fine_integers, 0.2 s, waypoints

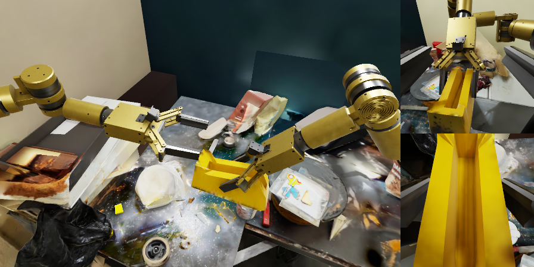R 382 -36 359, 16 63 -76, 95 -31 -5, 78. L 364 26 512, -17 -98 -12, -99 17 0, 89. Camera -28 28 879, 75 2 -66, 3 -100 0
38166,-3556,35916,-21128,-14942,-7341,7822,36385,2558,51236,11621,-13822,10277,8942

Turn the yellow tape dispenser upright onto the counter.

39274,-680,26063,-22450,-14089,-6975,6035,36377,2557,51234,11619,-13824,10277,9076
